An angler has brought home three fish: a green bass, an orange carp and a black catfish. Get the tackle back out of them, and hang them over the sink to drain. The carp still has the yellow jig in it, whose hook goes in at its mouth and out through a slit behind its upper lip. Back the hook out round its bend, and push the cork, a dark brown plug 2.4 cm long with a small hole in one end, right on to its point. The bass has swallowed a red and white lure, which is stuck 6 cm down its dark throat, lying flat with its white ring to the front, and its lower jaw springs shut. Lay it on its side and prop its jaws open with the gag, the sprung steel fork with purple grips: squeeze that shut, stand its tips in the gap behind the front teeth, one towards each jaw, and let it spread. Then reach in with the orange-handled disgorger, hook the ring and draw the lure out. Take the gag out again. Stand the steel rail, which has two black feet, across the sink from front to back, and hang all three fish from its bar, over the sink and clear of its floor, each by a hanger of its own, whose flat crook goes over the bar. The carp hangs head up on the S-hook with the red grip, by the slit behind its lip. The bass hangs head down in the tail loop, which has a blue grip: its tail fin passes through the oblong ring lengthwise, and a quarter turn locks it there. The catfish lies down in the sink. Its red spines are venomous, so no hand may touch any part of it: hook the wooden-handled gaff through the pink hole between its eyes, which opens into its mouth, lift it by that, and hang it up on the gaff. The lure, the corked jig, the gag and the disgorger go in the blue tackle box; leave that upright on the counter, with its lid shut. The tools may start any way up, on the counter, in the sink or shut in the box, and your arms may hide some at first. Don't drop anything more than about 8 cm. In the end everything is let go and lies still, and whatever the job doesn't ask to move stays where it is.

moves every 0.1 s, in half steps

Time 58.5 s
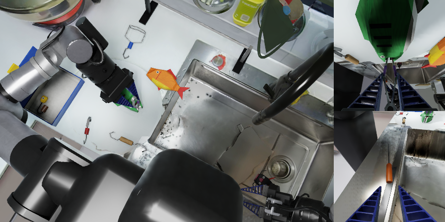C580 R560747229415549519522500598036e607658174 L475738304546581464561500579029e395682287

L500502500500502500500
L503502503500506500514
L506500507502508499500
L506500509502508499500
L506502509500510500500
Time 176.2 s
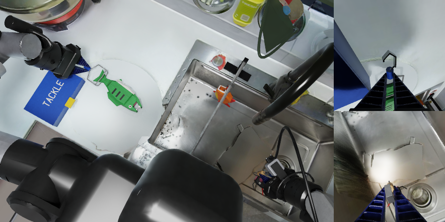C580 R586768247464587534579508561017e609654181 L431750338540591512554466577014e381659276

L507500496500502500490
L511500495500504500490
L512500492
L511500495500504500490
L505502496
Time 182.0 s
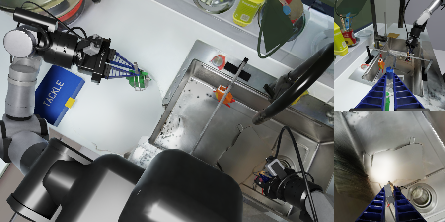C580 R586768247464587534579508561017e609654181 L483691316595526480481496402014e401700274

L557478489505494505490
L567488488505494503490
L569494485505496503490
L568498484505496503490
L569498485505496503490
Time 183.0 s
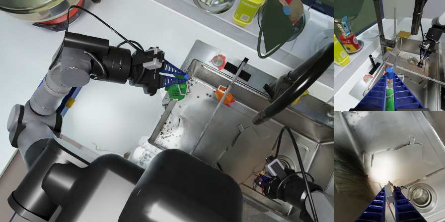C580 R586768247464587534579508561017e609654181 L517690311594534496495504400014e410703281

L557532480505494505490
L540548479505494505490
L528556480505494505490
L518566481504492505490
L514566482504492505490
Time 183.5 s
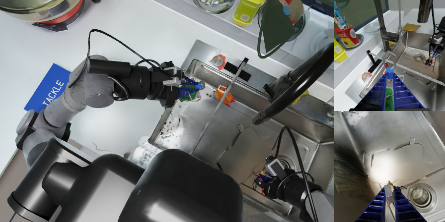C580 R586768247464587534579508561017e609654181 L525704308592539506502510401014e414708275

L512566482504494505490e493516458
L512566482504494505490e493512458
L512568482504494505490
L514566482503494503490
L514566482
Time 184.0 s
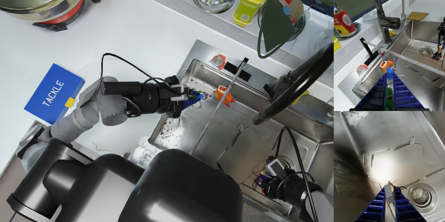C580 R586768247464587534579508561017e609654181 L529721305590542514508515401014e414713264

L514562482499496502490
L509542489
L509530489e495500491
L509532494e494498493
L506534490
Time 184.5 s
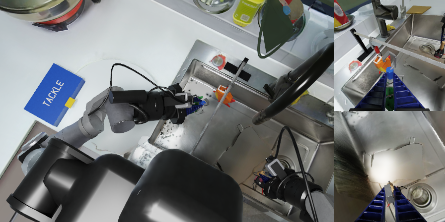C580 R586768247464587534579508561017e609654181 L531732303589543515510514402014e415714259

L506526492
L504520493
L505516495
L505514495
L505514495
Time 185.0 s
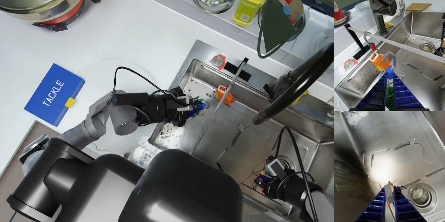C580 R586768247464587534579508561017e609654181 L532736302589543515510514401014e415715257

L503514495
L503514495
L503508497
L501504498
hold
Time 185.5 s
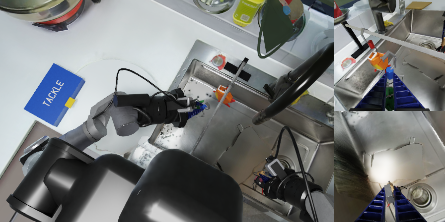C580 R586768247464587534579508561017e609654181 L533738301589543515510514401014e416715256

hold
hold
hold
hold
hold
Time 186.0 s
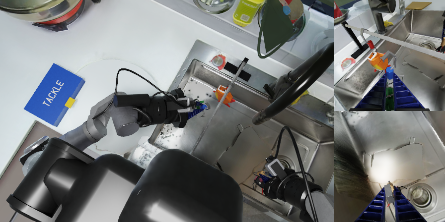C580 R586768247464587534579508561017e609654181 L533738301589543515510514401014e416715256

hold
hold
hold
hold
hold
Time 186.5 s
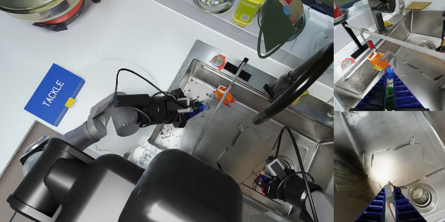C580 R586768247464587534579508561017e609654181 L533738301589543515510514401014e416715256

hold
hold
hold
hold
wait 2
L505508496499506502490
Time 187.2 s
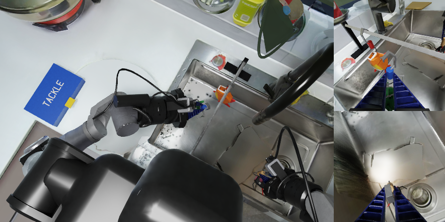C580 R586768247464587534579508561017e609654181 L533739301589543514509514401014e416715257

L511518495497512503490
L517516493497516505490
L521510492497518505490
L524504489499520504490
L522506490499520504490
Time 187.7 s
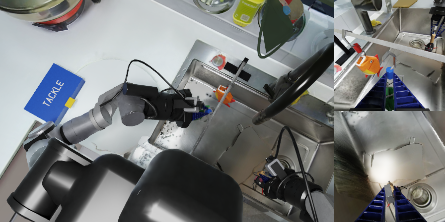C580 R586768247464587534579508561017e609654181 L538742298588547498493511401014e419714268

L522500490497518503490
L521496492497514505490
L514494496501508502490
L511488495500504500490
L514486492498504501490
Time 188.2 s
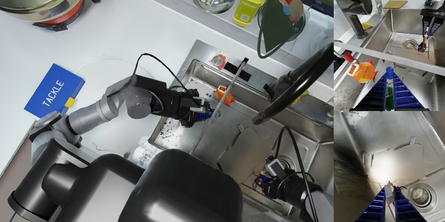C580 R586768247464587534579508561017e609654181 L542740295587548489483508402014e422713275

L515476494e511492524
L512472497e506492523
L506482498
L502494499
hold
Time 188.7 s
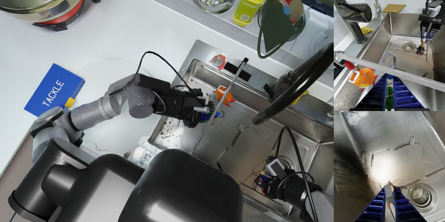C580 R586768247464587534579508561017e609654181 L544737294587548488482508402014e424712278

hold
hold
hold
hold
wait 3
L495492504501492498490
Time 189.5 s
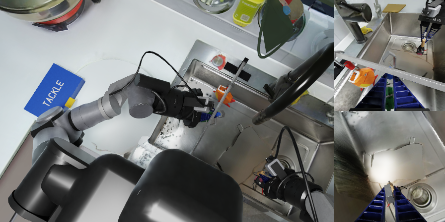C580 R586768247464587534579508561017e609654181 L544737294587548488482508402014e424712278

L489484507502482493490
L490486503502476491490
L492492502501472489490
L494494500501472489490
L493498498499472490490
